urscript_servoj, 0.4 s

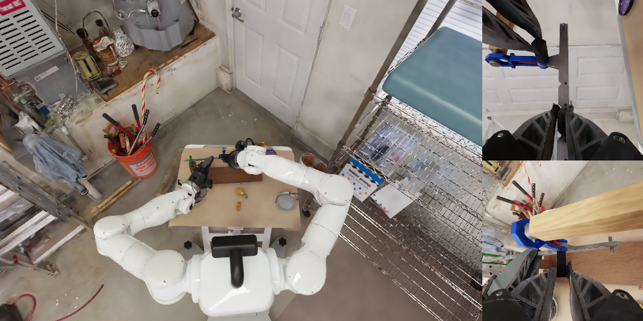R joints 6 -55 -9 -96 156 13 -43, 526 40 216, 45 47 -76, 6 -87 -50, 9. L joints 26 -33 11 -101 13 18 30, 548 112 186, 87 -49 0, 0 0 -100, 11. Camera -99 3 1283, 50 -3 -86, -3 -100 2
servoj([0.1098, -0.9681, -0.1634, -1.6796, 2.7256, 0.2289, -0.7458]) # right
rq_move(227) # right
servoj([0.4492, -0.5676, 0.1999, -1.7624, 0.2249, 0.3076, 0.5256]) # left
rq_move(222) # left

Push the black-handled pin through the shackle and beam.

servoj([0.1093, -0.9679, -0.1636, -1.6771, 2.7226, 0.2344, -0.7421]) # right
rq_move(189) # right
servoj([0.4490, -0.5684, 0.1997, -1.7648, 0.2250, 0.3059, 0.5258]) # left
rq_move(255) # left
